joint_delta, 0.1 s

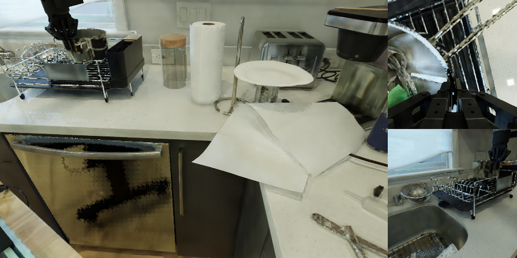R joints -167 -79 101 -116 -90 89, 519 253 202, 7 2 -100, -97 -24 -7, 5. Camera 69 -602 423, 68 47 -57, 57 -82 0

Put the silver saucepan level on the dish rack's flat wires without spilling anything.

R498513523469501499495
